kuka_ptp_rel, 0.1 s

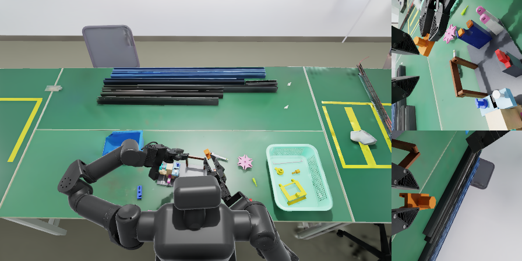R joints 24 -27 26 -144 7 32 -11, 406 -74 220, 92 32 -22, 38 -87 32, 29. L joints 117 116 123 -130 -62 -48 -34, 400 62 278, 41 -58 -71, 63 74 -24, 35. Camera -161 -12 1384, 54 1 -84, 1 -100 -1

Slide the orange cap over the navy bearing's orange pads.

R: GRIP(0.0)
L: PTP_REL {A1 -3.01, A2 2.27, A3 -2.44, A4 0.01, A5 -5.65, A6 -1.71, A7 4.31}
L: GRIP(27.5)
